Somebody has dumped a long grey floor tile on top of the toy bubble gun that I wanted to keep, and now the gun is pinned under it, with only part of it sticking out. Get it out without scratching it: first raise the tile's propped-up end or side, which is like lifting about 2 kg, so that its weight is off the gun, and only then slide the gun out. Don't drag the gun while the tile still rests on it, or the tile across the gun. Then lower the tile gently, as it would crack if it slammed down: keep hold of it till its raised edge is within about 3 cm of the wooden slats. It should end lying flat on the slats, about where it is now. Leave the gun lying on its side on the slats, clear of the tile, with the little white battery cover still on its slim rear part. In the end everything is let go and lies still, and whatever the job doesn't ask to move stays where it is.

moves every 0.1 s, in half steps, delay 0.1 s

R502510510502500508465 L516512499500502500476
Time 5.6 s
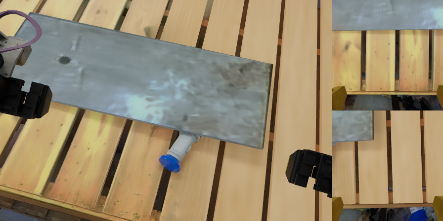C561 R591642300512589544597499474095 L445643333512590542597498478094

R504522522503500514466 L534522496502504500476
R504540542505498527481 L560540493502506500486
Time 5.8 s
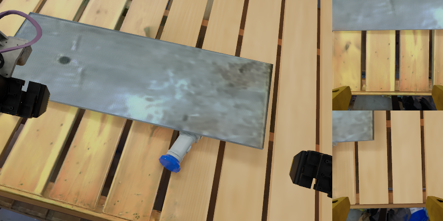C561 R591643301511589544597501474061 L446645333512591541597498476071

R505554558508498539500 L577546489506506499500
R504566575512496551500 L594552492510506498500
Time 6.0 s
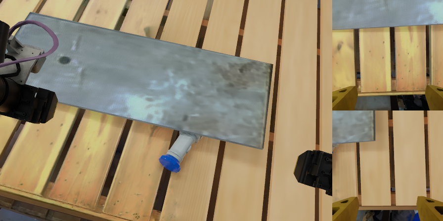C561 R592648304505590544596508473061 L453650332514591539596498471070

R502570585517496556500 L605560494512504498500
R500572596520494563500 L618568500514504497500
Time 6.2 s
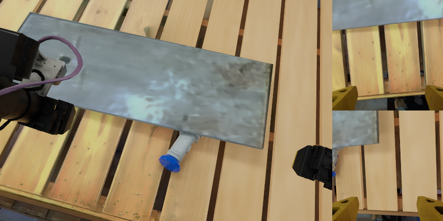C561 R594655309493589544594520473061 L462656329516591538594498465070

R499574602523494569500 L625572502515502495500
R500574608524496573500 L632574507517502493500
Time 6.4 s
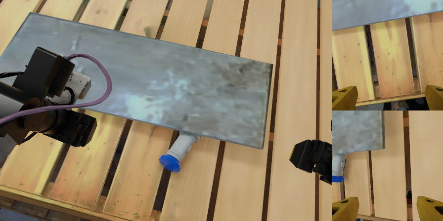C561 R596664318476585547588540474061 L476665326518591538591499459070

R498574608525496575500 L634576511517500493500
R498570608527496574500 L639582514515500493500
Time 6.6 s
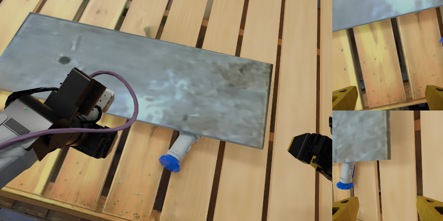C561 R596671324465580549582551475061 L484670325519590538590500456070

R498564608527498576500 L641584512515502493500
R502550606528498572500 L635578513515502491500
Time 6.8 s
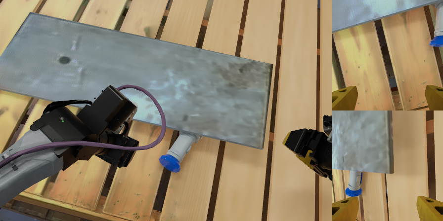C561 R597683333449568552568569476061 L498681324521590539587501451070

R505540601529500568500 L631572512517502491500
R505528591526500562500 L616562512515500491500
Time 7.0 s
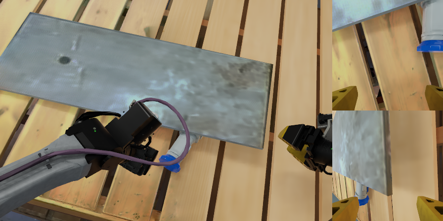C561 R598688339441560554560577479061 L506686324522589539586501449070

R505524578524500561500 L606556510513500491500
R504512562520500551500 L583542510511500492500
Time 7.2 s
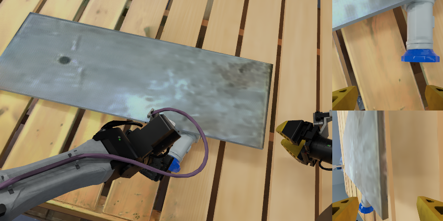C561 R598693346434550557549585482061 L514692323523589540585502447070

R501506549517500546500 L572526513511500492500
R497490529512500532500 L550502517511498492500
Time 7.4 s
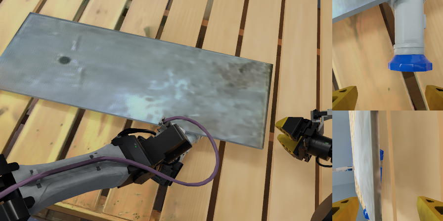C561 R599696350430540559539591485061 L520698323524588540584502446070

R496480519510500522500 L534488518511496492500
R496478509507500515500 L517484515509494492500
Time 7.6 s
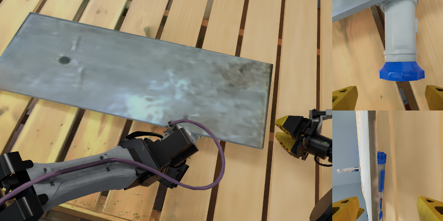C561 R599696351429537559536592486061 L522698323525587542584502446070

R495480507507500513500 L511486512507496495500
R497482505504500511500 L508490511506496497500
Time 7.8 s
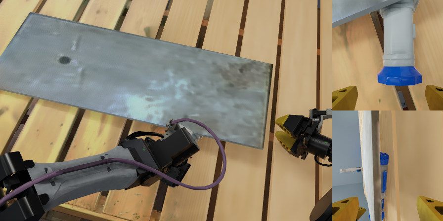C561 R599696351429536560536592487061 L522697324526587543584501446070

R497484505504498511500 L506490509
R496488503502498510500 L505492507
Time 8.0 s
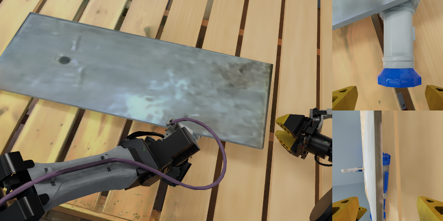C561 R599694352428534560534593489061 L522697324526586544585501447070

R496494501501500506500 L505494505
R495504495 L502498502
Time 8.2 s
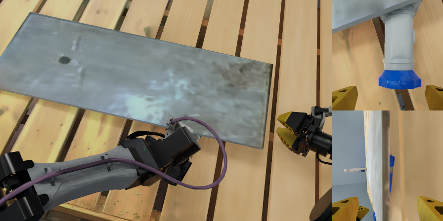C561 R599693353427532561533594490061 L523696325526586545585501447070

R495508495
R497504496
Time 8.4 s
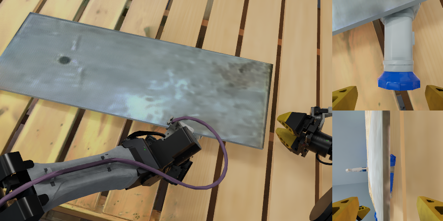C561 R599694352427532560532594489061 L523696325526585545585502448070

hold
hold
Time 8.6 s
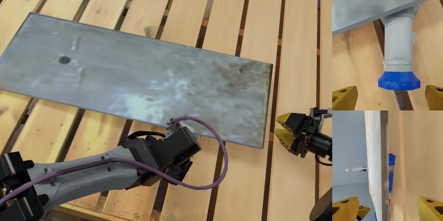C561 R599694352427532560531594488061 L523696325526585545585502448070

hold
hold
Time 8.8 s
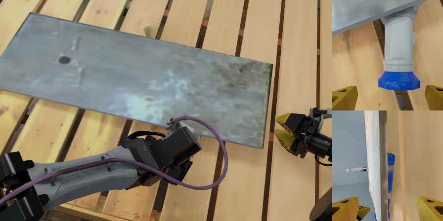C561 R599695352427532560531594488061 L523696325526585545585502448070

R502496500
R502496500
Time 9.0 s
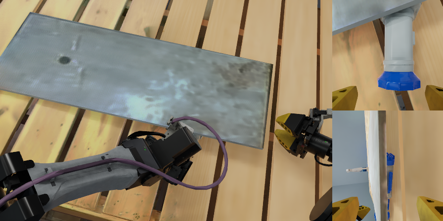C561 R599695352427532560531594488061 L523696325526585545585502448070

R500496500
R500496500
R500496500
R502494500
R502494500
R500494500
R500494500
R500494500
R488498511
R474502523
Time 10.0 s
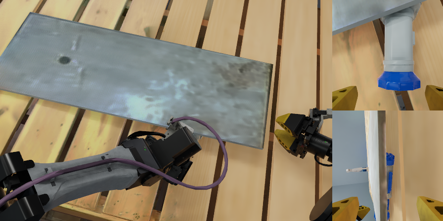C561 R599695352427532561531594488061 L523696325526585545585502448070

R466506533500498500500
R457508541
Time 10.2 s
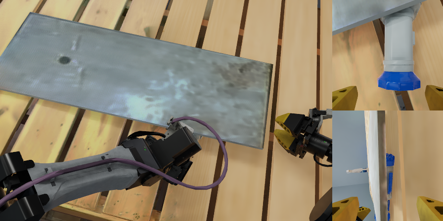C561 R597695353427531561530594487061 L523696325526585545585502448070

R456508545
R459512542
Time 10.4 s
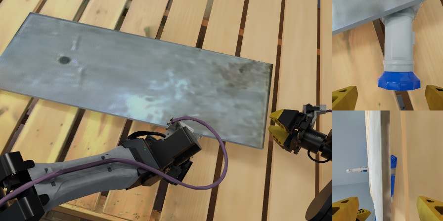C561 R591696356425531559530595487061 L523696325526585545585502448070

R472508534501502496489
R483502530503502495489
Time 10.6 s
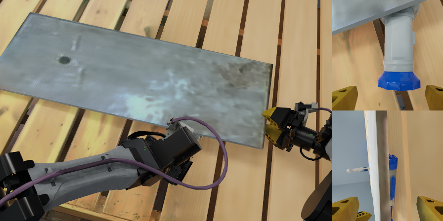C561 R589697358425531558529595486056 L523696325526585545585502448070

R494498522503502495460
R501496514503502495460
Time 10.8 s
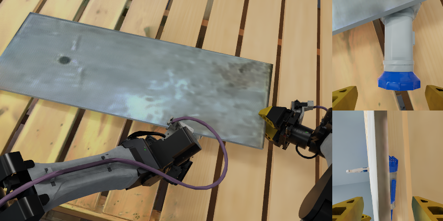C561 R588697359426531559529595487035 L523696325526585545585502448070

R500498510503502495472
R500504508501502494493
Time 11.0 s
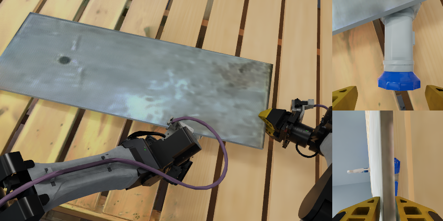C561 R588697360425530559529595487015 L523696325526585545585502448070

R502504508501502494493
R502504508501502494493
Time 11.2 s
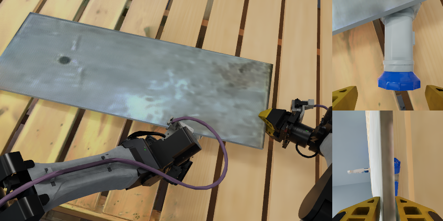C561 R588697360425530559528595487015 L523696325526585545585502448070

R500486508502500498490
R498468509502500500490
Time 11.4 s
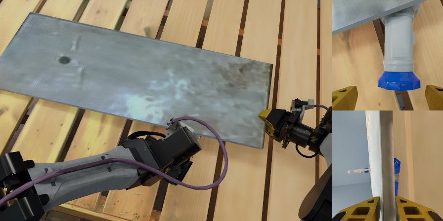C561 R588697360425530559528595487015 L523696325526585545585502448070

R496452509503498504490
R496434511505498505490
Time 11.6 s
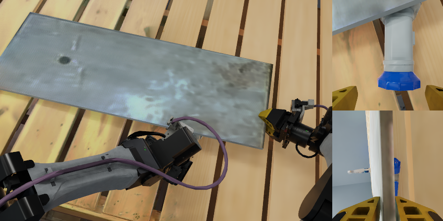C561 R588697359425530559528595486015 L523696325526585545585502448070

R494418511506498509490
R492402512508496511490
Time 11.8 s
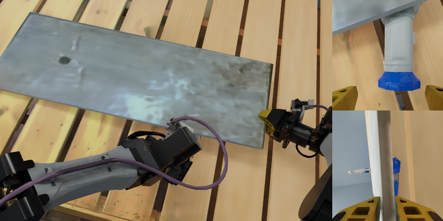C561 R588696359425531559527595485015 L523696325526585545585502448070

R492384514511496512490
R490368514513494516490
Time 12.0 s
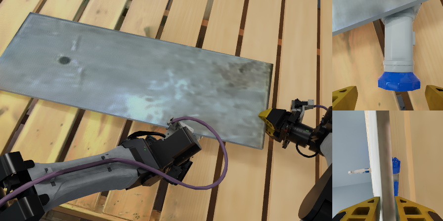C561 R588696360425531559528595486015 L523696325526585545585502448070

R489354514512494520490
R486342511511494524490
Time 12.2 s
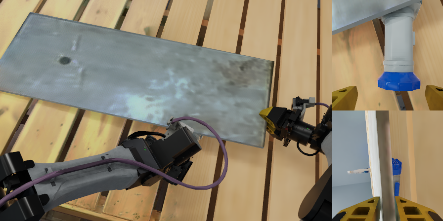C561 R589694361426531559529595486015 L523696325526585545585502448070

R486348511511494524490
R485354507511494524490
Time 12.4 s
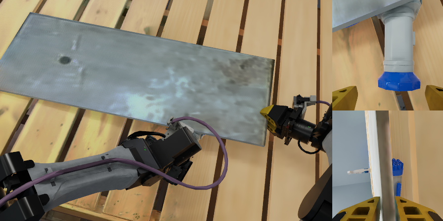C561 R589693361426532559530595486015 L523696325526585545585502448070

R485358505511494526490
R485360505511494526490
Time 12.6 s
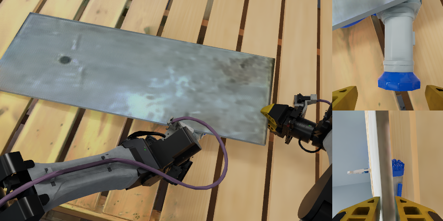C561 R589693361426532559530594486015 L523696325526585545585502448070

R484362503511494526490
R484362503511494526490
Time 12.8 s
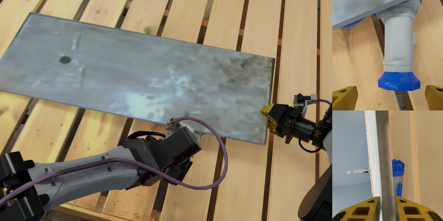C561 R589692361426532559530594486015 L523696325526585545585502448070

R484366503511494526490
R484378499513494524490
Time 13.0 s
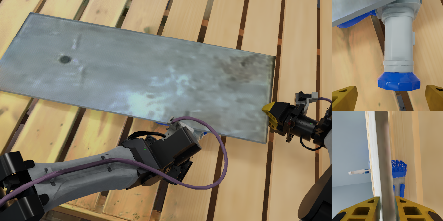C561 R589688362426532559529595485014 L523696325526585545585502448070

R483392495513494524490
R484412493515492524490
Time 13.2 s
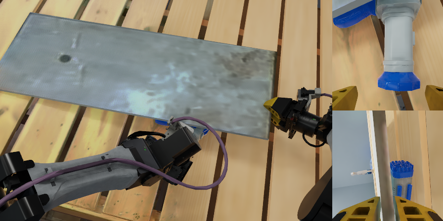C561 R588684363426532559528595484014 L523696325526585545585502448070

R489438494514492522490
R493462493514490522490
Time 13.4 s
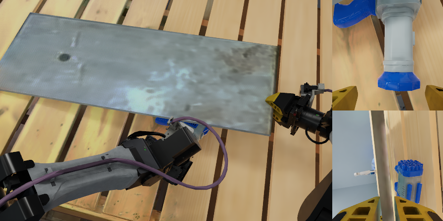C561 R588679363426530560526595484014 L523696325526585545585502448070

R493476493514490518490
R491478494513490516490
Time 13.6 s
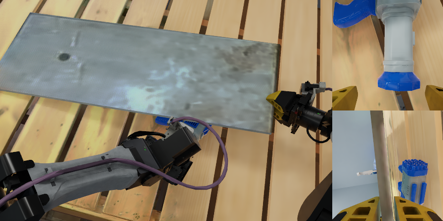C561 R588679363425529560525596484013 L523696325526585545585502448070

R491480494513490516490
R491482494513490514490
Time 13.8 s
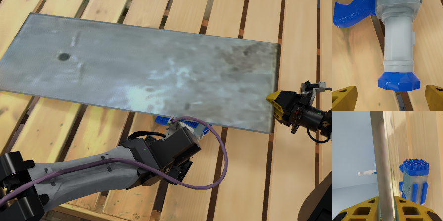C561 R587678363425528560523596485013 L523696325526585545585502448070

R491486496512492512490
R491488496510492510490
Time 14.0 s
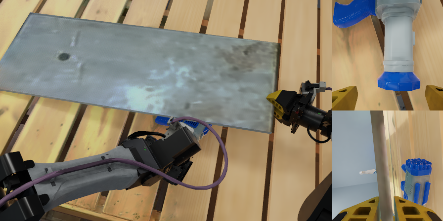C561 R587678363424527559523596486013 L523696325526585545585502448070

R491490496510492510490
R491492496508492509490
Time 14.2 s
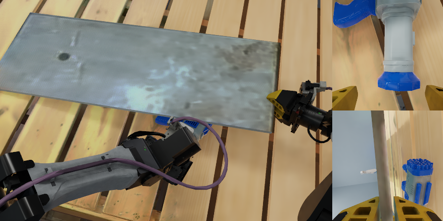C561 R587677363424526560523596486012 L523696325526585545585502448070

R491492496508492509490
R493490495508492509490 L508516498500502500518
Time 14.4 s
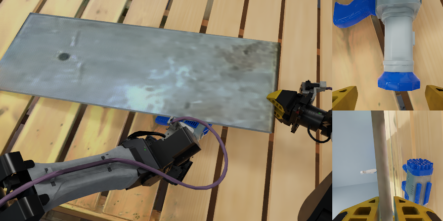C561 R587677363424526559523597487012 L523696325526585545585502447074

R493492495508494509490 L518532497500502500518
R493494495506494509504 L520550496500504500510
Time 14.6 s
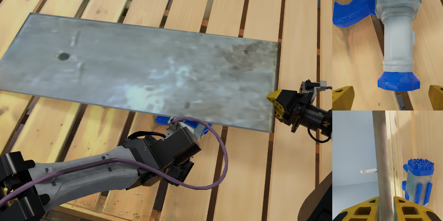C561 R587676363424525559523597488012 L524697325526586545585502447087

R493496495504494509500 L516560497
R493496495504494509500 L508562498
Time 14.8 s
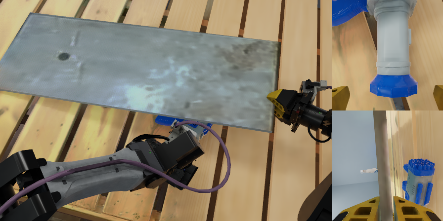C561 R587677363424525559523597488012 L525703324526586544584502446087

R493496495504494509500 L502562500502502498500
R493494495504496509500 L502542502502502498464
